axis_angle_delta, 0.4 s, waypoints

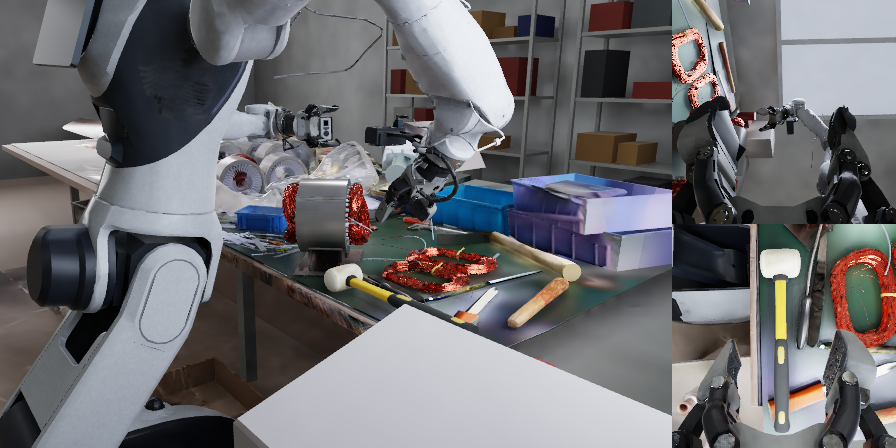R 232 -356 175, 0 65 -76, 100 0 0, 79. L 462 109 290, 37 -93 0, 0 0 100, 80. Camera -448 -1048 396, 60 76 -24, 79 -62 0

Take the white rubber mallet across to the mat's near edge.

done
